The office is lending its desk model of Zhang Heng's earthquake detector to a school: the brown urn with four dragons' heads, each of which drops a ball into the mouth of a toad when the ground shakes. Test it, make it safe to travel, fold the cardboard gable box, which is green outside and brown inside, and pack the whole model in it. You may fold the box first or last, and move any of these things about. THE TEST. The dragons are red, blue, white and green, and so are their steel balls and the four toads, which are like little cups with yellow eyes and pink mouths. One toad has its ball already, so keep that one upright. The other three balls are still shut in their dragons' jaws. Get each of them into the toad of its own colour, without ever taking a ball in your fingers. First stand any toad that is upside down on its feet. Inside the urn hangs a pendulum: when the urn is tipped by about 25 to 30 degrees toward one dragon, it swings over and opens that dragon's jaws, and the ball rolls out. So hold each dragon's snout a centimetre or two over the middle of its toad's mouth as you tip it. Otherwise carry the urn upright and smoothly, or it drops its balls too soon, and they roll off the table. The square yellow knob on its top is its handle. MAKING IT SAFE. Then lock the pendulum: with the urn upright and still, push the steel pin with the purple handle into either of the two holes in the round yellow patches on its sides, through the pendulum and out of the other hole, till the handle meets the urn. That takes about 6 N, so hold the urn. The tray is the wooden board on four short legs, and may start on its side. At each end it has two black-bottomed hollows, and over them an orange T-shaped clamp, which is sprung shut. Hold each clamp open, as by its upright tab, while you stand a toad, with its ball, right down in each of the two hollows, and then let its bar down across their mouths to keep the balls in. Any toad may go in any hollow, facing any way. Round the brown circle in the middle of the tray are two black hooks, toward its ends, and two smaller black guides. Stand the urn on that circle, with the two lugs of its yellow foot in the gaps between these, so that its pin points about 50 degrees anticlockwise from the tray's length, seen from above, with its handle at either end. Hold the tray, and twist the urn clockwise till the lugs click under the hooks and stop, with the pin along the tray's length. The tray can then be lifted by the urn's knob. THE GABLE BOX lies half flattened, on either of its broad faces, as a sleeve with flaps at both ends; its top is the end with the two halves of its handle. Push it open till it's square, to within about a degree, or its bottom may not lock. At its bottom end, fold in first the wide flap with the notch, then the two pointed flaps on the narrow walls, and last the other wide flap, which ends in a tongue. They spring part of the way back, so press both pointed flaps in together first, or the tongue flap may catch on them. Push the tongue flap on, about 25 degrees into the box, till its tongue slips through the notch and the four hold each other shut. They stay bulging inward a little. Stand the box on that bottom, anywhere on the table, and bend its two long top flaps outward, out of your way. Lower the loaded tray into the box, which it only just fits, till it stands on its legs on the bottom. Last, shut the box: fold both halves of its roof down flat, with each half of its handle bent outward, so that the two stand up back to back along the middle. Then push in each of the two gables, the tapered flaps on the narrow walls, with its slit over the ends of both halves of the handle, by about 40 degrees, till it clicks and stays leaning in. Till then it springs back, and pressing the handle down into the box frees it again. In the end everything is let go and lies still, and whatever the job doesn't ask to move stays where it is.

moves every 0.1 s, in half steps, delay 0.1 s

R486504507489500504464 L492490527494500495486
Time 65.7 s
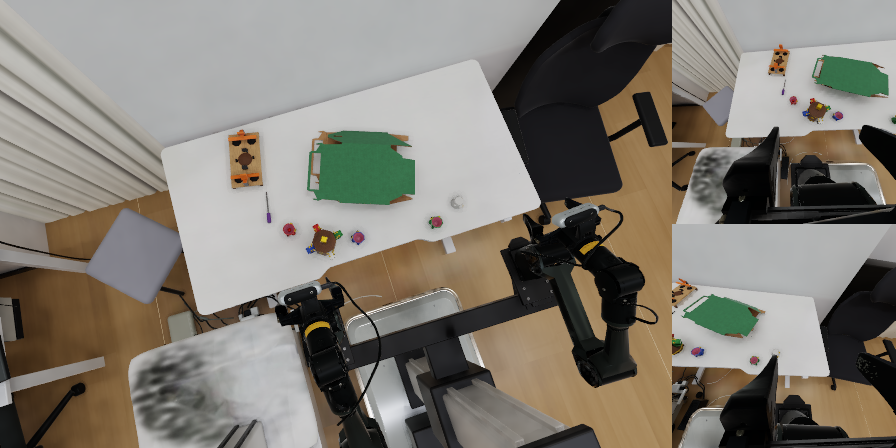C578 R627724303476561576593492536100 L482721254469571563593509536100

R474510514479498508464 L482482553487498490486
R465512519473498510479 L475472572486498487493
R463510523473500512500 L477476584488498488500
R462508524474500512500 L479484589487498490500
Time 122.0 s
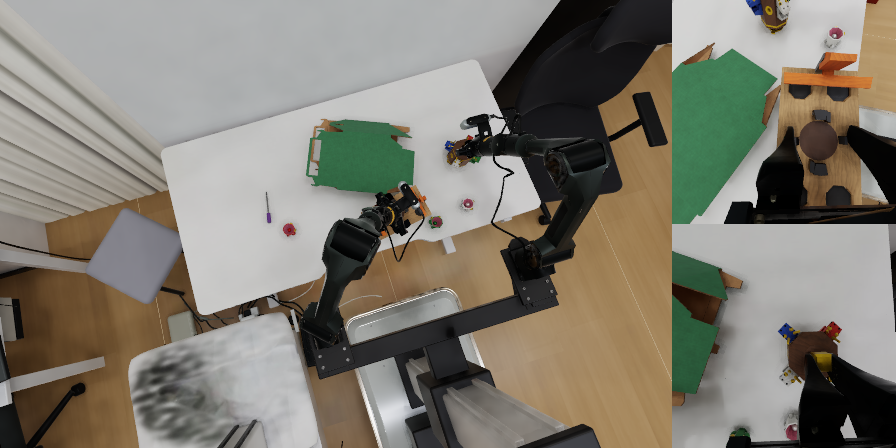C578 R607789370485592536596505527019 L550781318542584534554506416066

R499506493 L510570487493524501490
R500506491 L507568490493522501490
R500506491 L503560488495516502490
R502506492 L503552488497510501490
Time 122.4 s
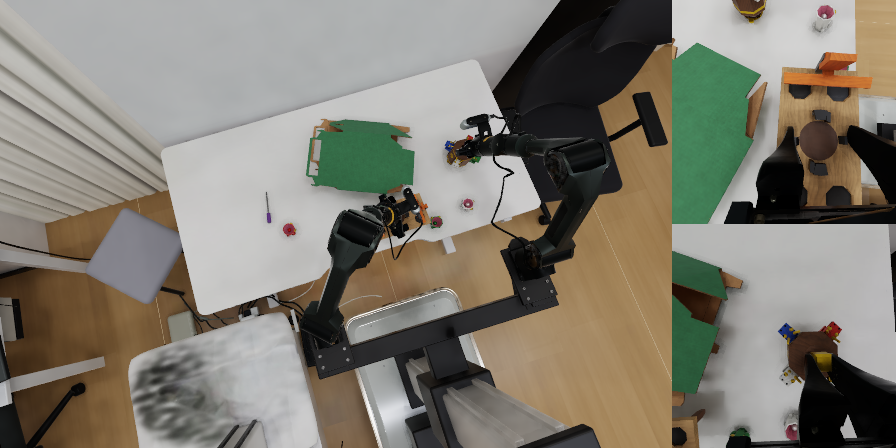C578 R607789371485592536596505527019 L552790318545586526544505410066

R500506491 L502538490
R499506493 L502536492
R500506491 L501534494
R502506492 L501536494
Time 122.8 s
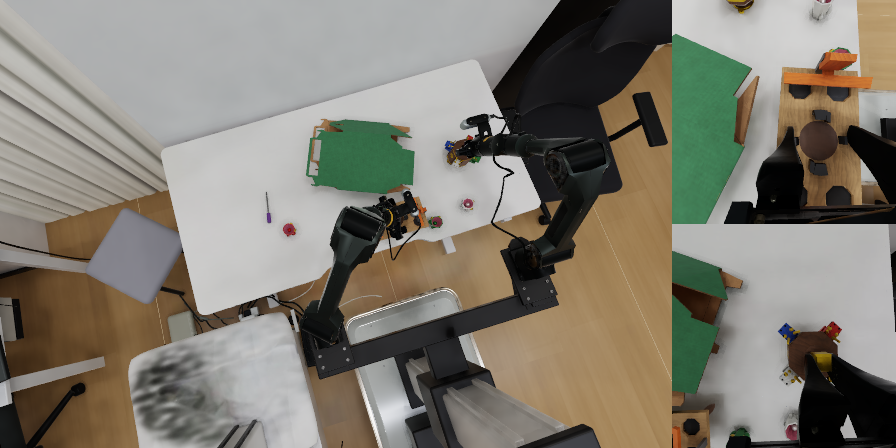C578 R607789371485592536596505527019 L552795317545586525541505409066

R501506494 L502528492
R500506491 L502526492
R502506492 L502526492
R501506494 L502528492
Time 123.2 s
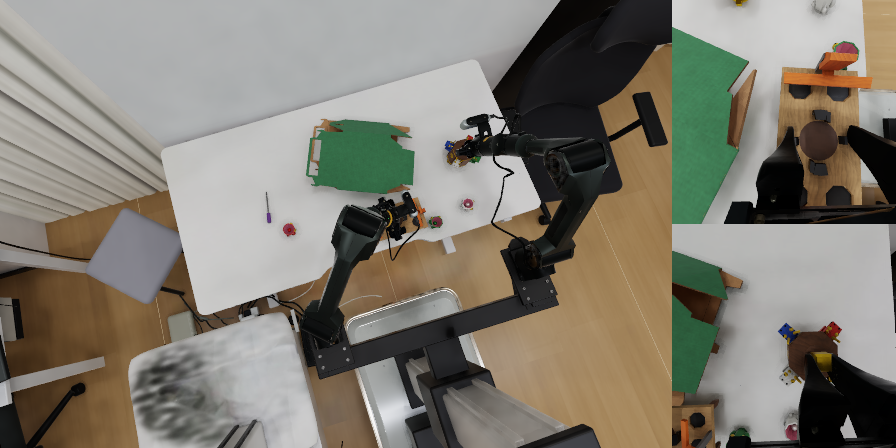C578 R607789370485592536596505527019 L552798317545586525541505409066

R500506491 L502530492
R502506492 L502528492
R502506492 L502522492
R502506492 L502516492
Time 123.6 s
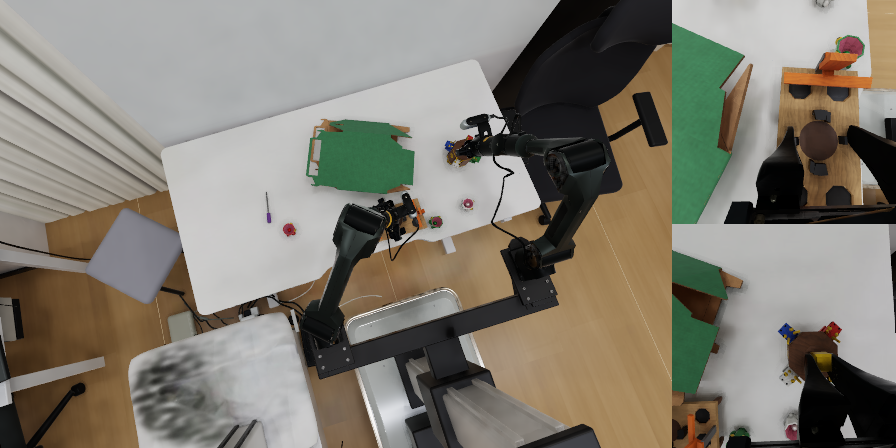C578 R607789370485592536596505527019 L552801317545586525541505409066

R502506492 L502514492
R502506492 L502512492
R502506492 L499510493
R501506494 L500506496
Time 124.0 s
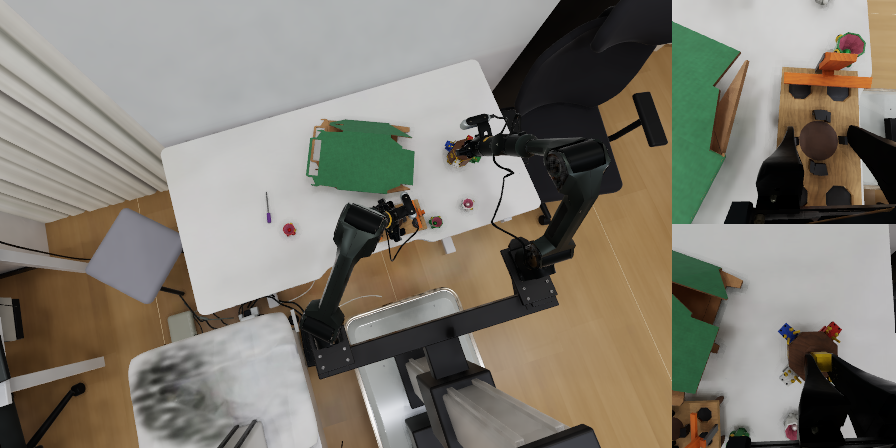C578 R607789370485592536596505528019 L552802317545586524541504409066

R502506492 L499504497
R502506492
R502506492
R500506491
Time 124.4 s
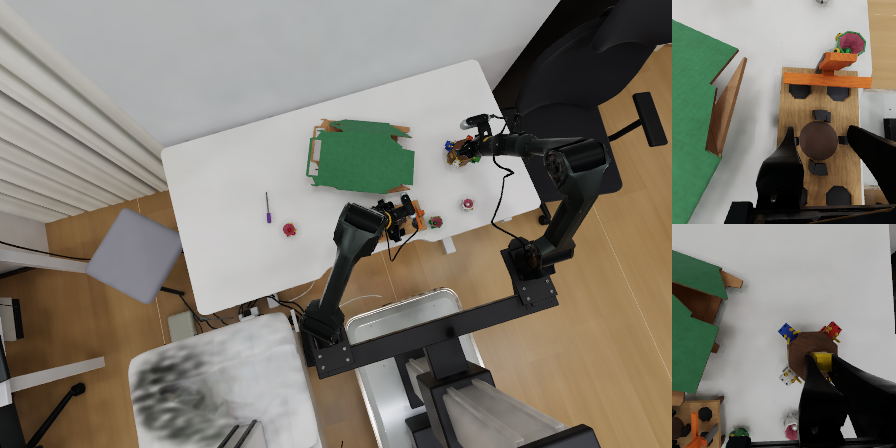C578 R607789370485592536596505528019 L552802317545586524541504409066

R502506492498500499528 L499502497500500500517
R502506492498500499528 L501500498500500500517
R501504494498500499521 L499502497498500499513
R503500495 L495504496
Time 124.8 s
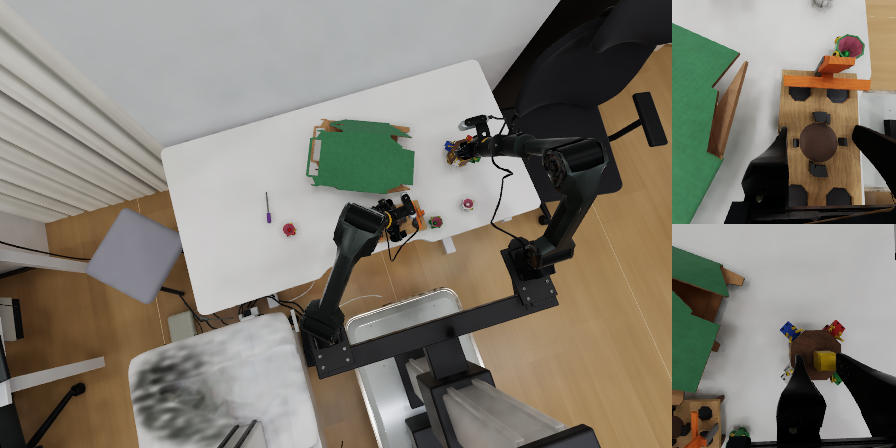C578 R606790370485593535596505529044 L553802317546585525541504409081

R503498497 L495504496
R503498497 L497504497
R503498497 L497504497
R503498497 L496502498
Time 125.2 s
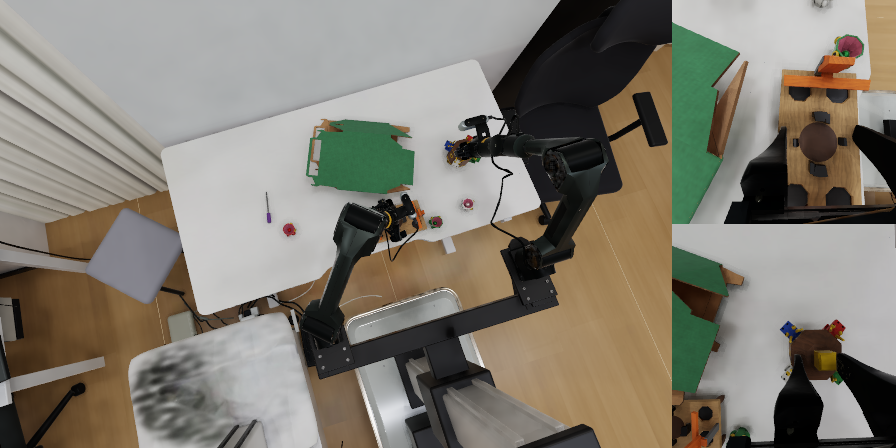C578 R606790370485593535596505528045 L553802317547585524541503409082

L496502498
R506464483 L477470492
R508430468499502502500 L458438485499496502500
R494422460497514507460 L444428483496486498476
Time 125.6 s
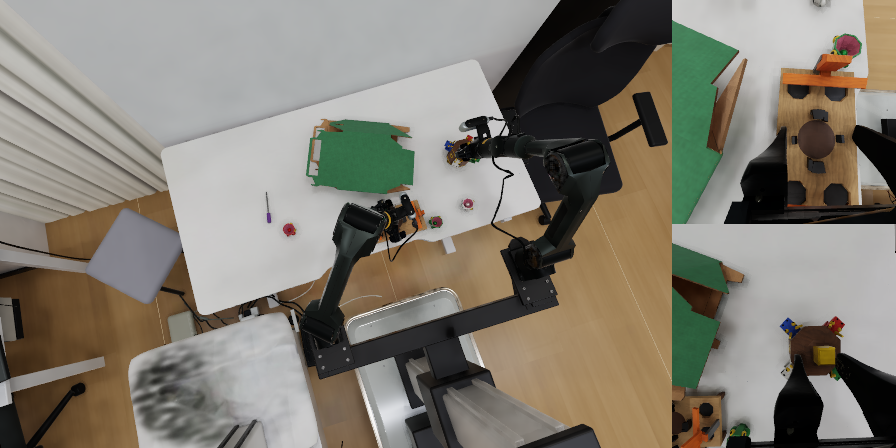C578 R607788367486593534596505528045 L551800316546585523541503409082

R478428457494522513460 L438432487496474494476
R461444451489532519470 L435446488493464490488
R448454445487536523490 L436452490493458486500
R444458445485538522500 L439454494495452482500
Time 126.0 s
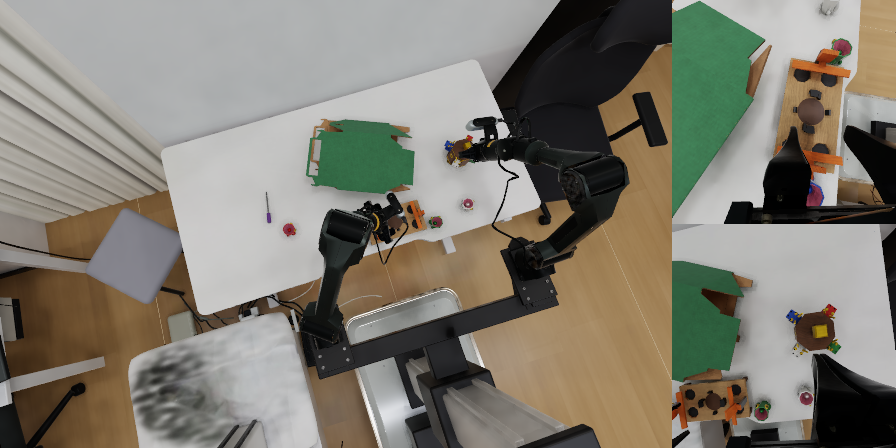C578 R603777360484593532598512515000 L540791313544585527553499415059

R442458445485540524500 L440454497497452483500
R438462443483542523500 L437454498499452484500
R437466440481540522500 L437454498502452486500
R436476438478542519500 L435456497504452486500
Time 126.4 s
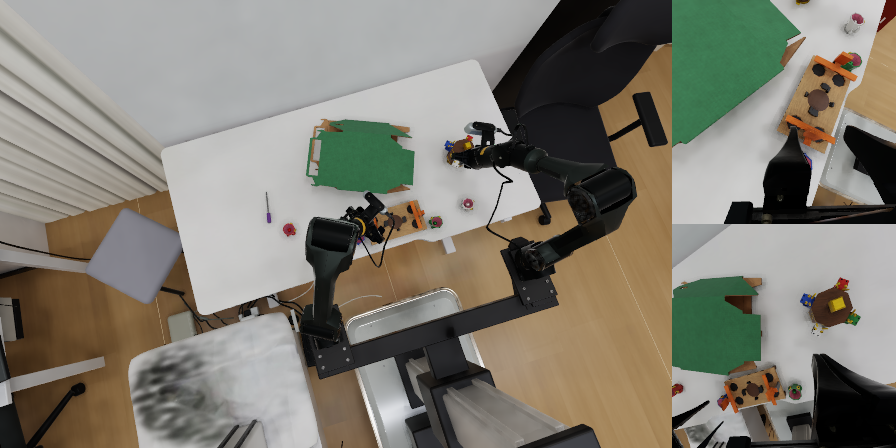C578 R593771351480594527597523492000 L529784311542583536574491434059

R437486436475540517500 L435458497506452487500
R438498438473540512500 L431462497507452490500
R438504443472538509500 L429464496507452490500
R439514450472538504500 L427470497506452492500
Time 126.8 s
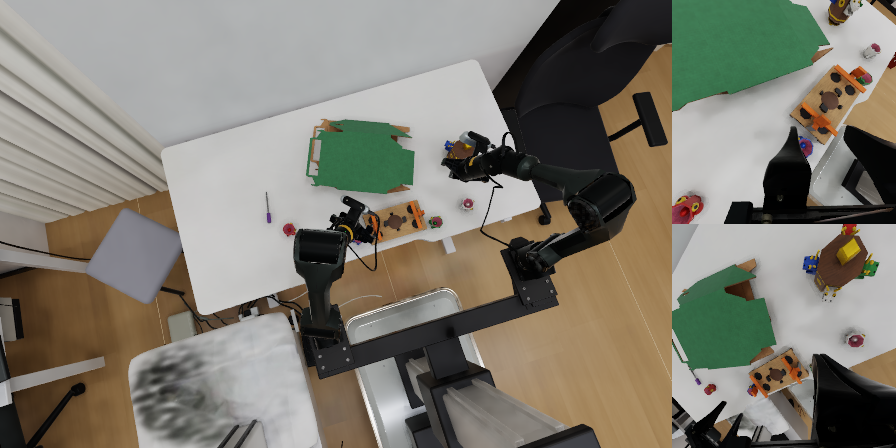C578 R584769340479596518591526467000 L518779309535580548589486457059

R445526453470538499500 L427476497505452494500
R449536452469540495500 L423484495506450496500
R452538456470540493500 L421492494505450498500
R454540457472540489500 L417500495504450502500
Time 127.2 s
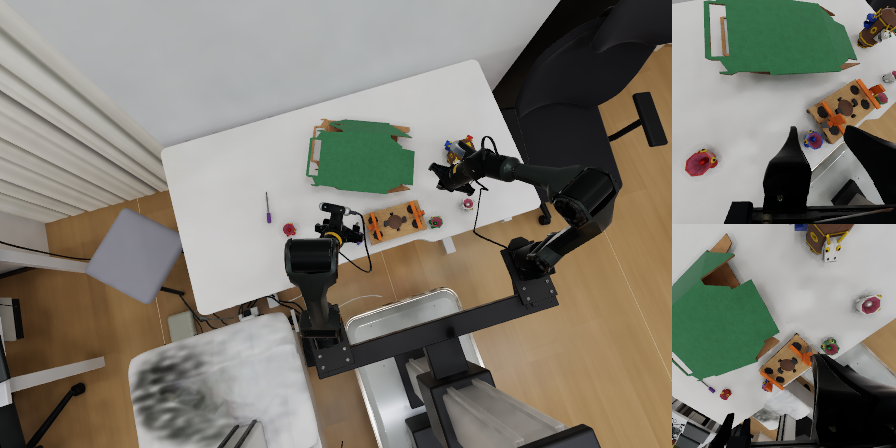C578 R575774333483598507582518445000 L506777307523579557597483483059

R456542458473540487500 L415506494501450503500
R456542458475540486500 L414518491498452504500
R456544458476540485500 L413530488496452505500
R468528470483528490500 L441524490496468505500
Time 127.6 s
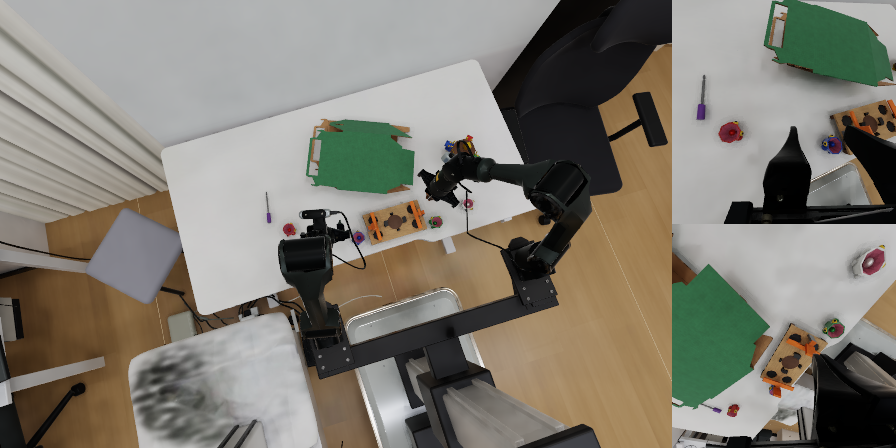C578 R569782327492600496568503427000 L492778306506579561598484511059

R470528471485526489500 L441526488497470507500
R467530467484528486500 L435532488495466511500
R471526473488526488500 L443528489496472509500
R470526471488526488500 L439530489497470512500
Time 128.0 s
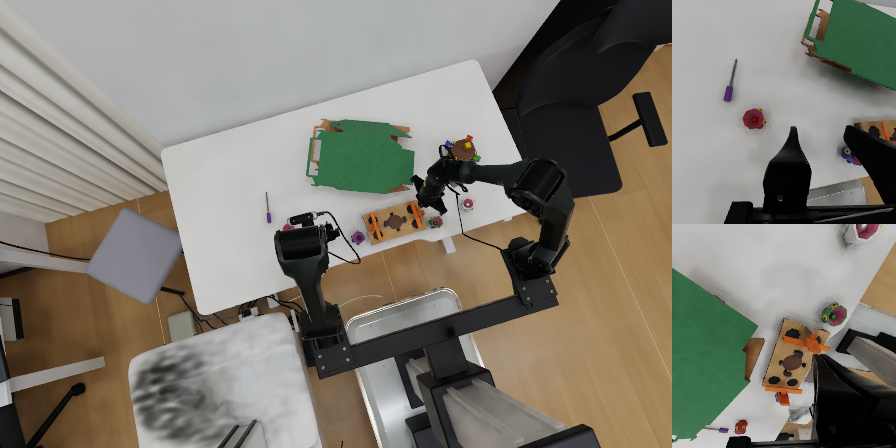C578 R565788323498599489556492417000 L483783304492581558595488530059

R470526471488526488500 L439528494499472513500
R470526471488526488500 L438528496498472514500
R478516477491518491500 L454516499499480511500
R486506487494510495500 L462512500499484511500
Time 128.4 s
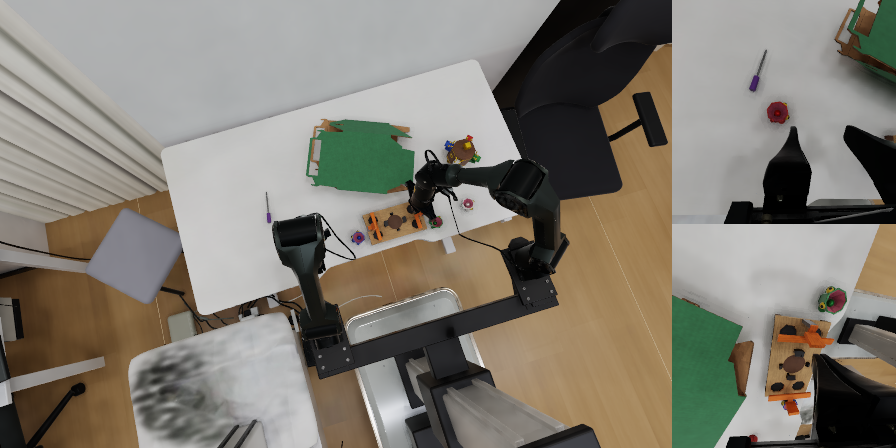C578 R561793320503599484543484411000 L475788302479582553589494544059

R490500493 L465512499499486511500
R491498496 L465512499499486511500
R494498495 L470510499500488509500
R494498495 L474508499501490507500
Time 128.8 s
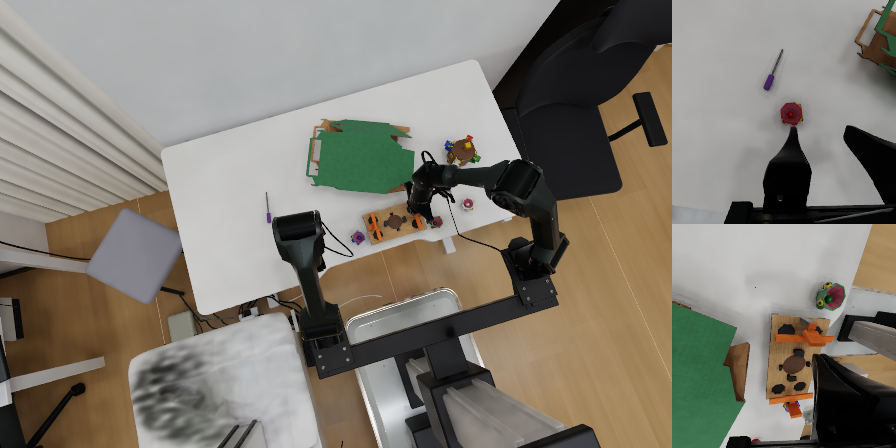C578 R561794319504598483541483410000 L470791301472582550586498552059

R495498496 L476508500501492507500
R495498497 L476508500499492506500
R498500499 L478506501498492508500
L478506499498494508500
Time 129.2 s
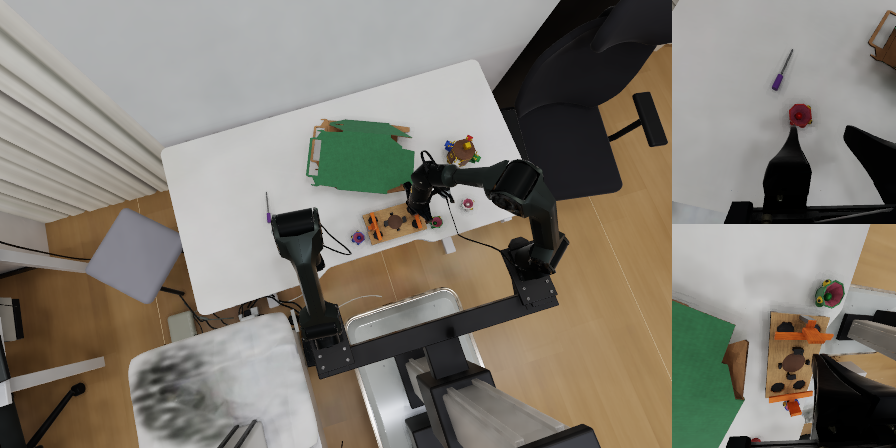C578 R560793318504598482540482410000 L467792301467581549583500556059

L486504498499496506500
L489502499
L493500501
L495498502
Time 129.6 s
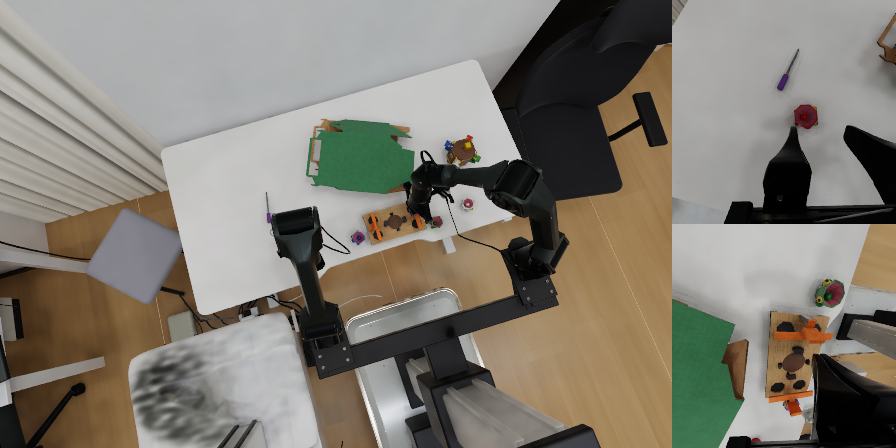C578 R560793318504598482540482410000 L466793301465581547582502557059

L495498502
L495498502
L495498502
hold
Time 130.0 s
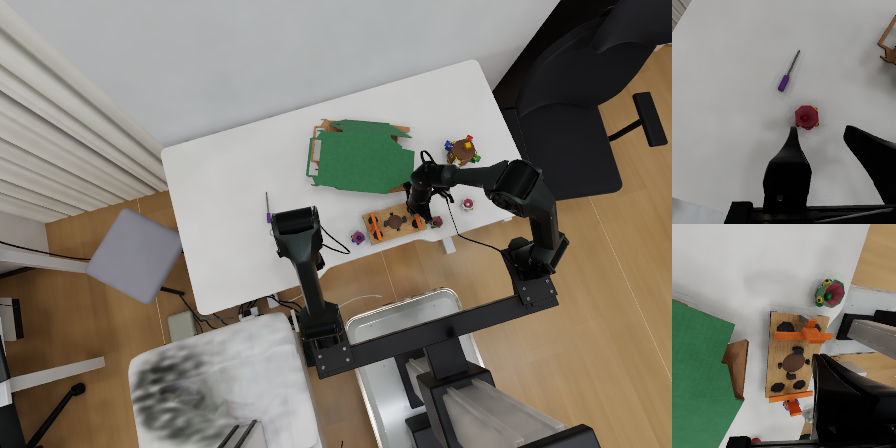C578 R560793318504598482540482410000 L465793301464581547582502558059

hold
hold
hold
R499514502 L487524514
R497528501 L474548528500498500500
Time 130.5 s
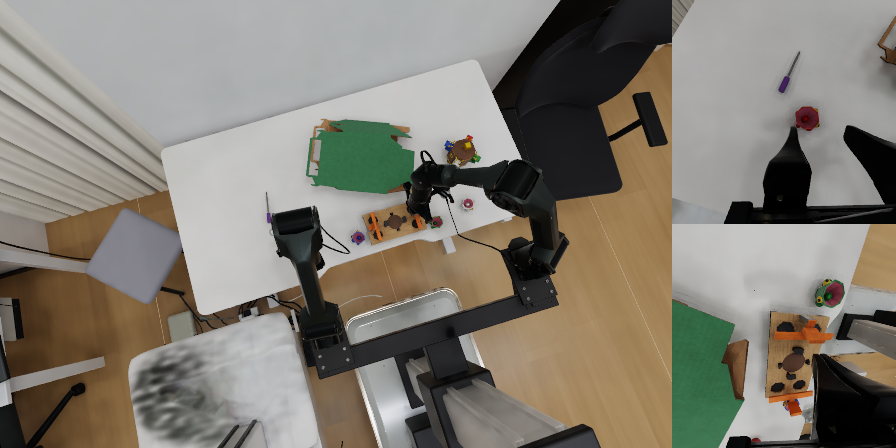C578 R560794318504598482540481410000 L465793301464580547582503558059

R497528503 L476548529
R494528508503498503500 L483540527503500499500
R493526510 L488536525
R497514512 L495524515
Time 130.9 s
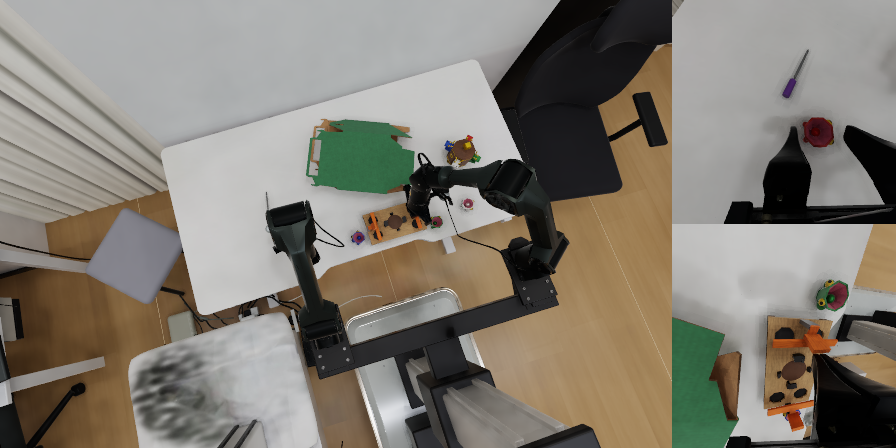C578 R561798318506598481540480410000 L460801305462580547580503560059

R500502509 L500510509
R505494509 L502502505501502498475
R509490509 L504500502499502497475
R511486509 L504500502499502497488
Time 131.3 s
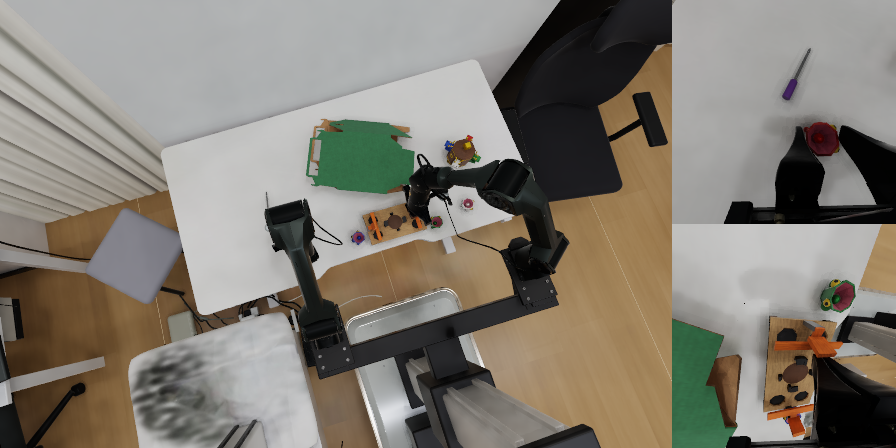C578 R561800318506598481541480411000 L459803307462580547580503560043

R510484511 L504502500499502497494
R512482512 L504502500498502499494
R514484513 L505502498498502499494
R516482512498498519500 L505502498498502499504
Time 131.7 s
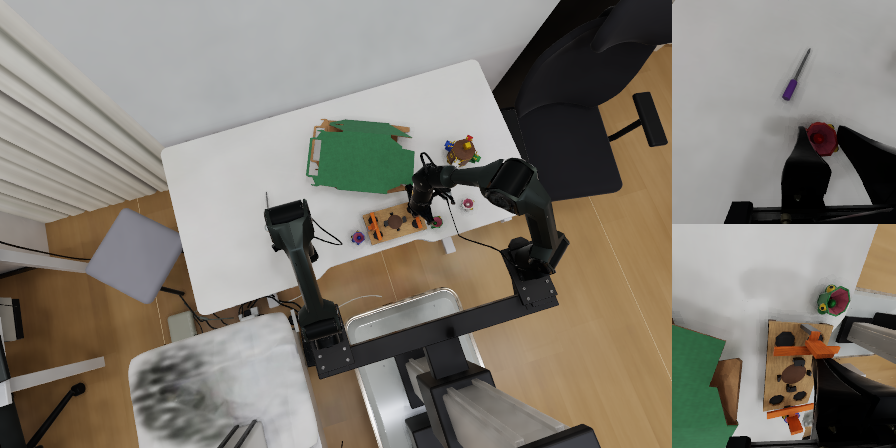C578 R563798318505598481541480411000 L459803307462580547580503560040

R518480513494498532500 L504502500
R516482512491500540500 L503478499
R510484511493500539500 L503462499
R506488511496500533500 L502454501
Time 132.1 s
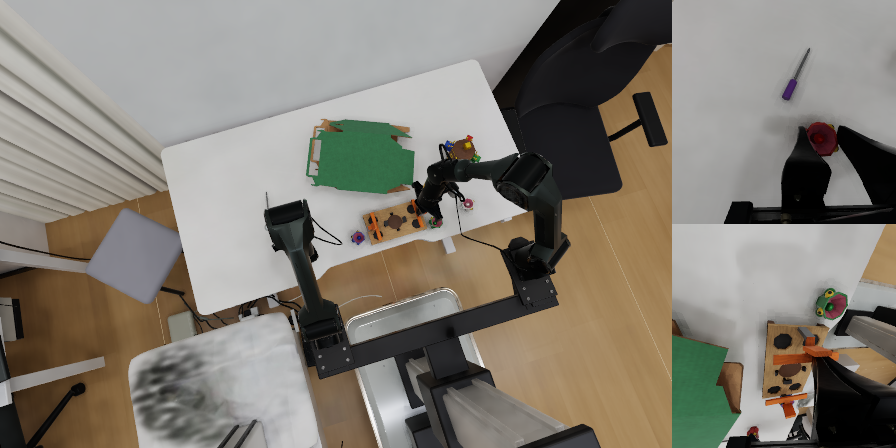C578 R566795319491596475543482412000 L459802307463580547580503559040

R508490512495498535500 L500466500
R510490511493498539500 L501482498
R514492513493500543500 L499490497
R515492511492500545500 L499492497
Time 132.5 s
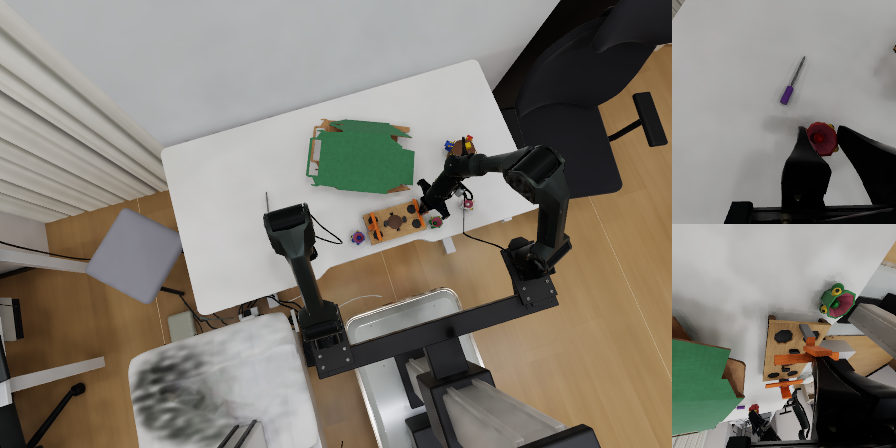C578 R567794320472591470546485412000 L460798308464580547581502558040

R514496509492498547500 L499492497
R514500504490498546500 L499490497
R515502500488498545500 L498492499
R515502500489498543500 L499494502
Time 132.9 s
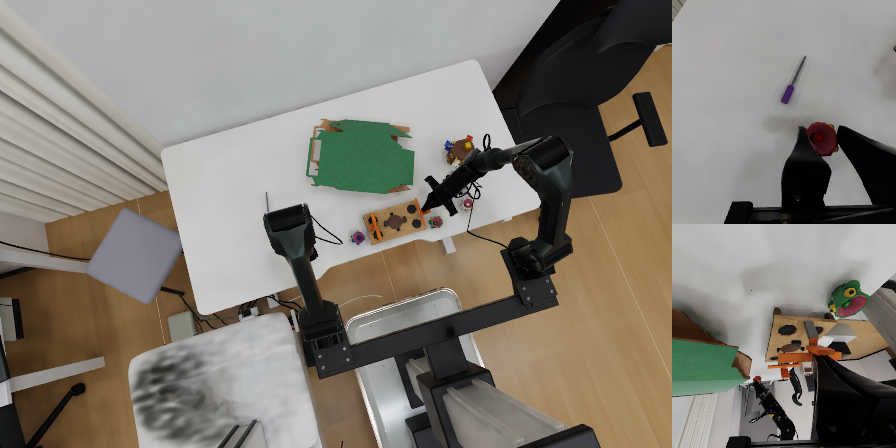C578 R568792322449579465548493413000 L460797307463580547581503559040

R516504499489498539500
R516506499490500535500
R514506498492500532500
R508504502495498520500
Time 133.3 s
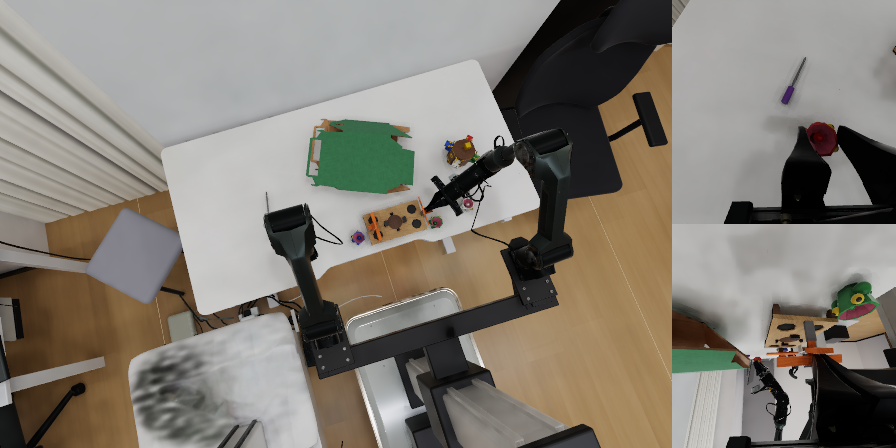C578 R571791322433563460549497413000 L460797307463580547581503559040

R505502503499498511500
R504502502
R504502502
R504502502
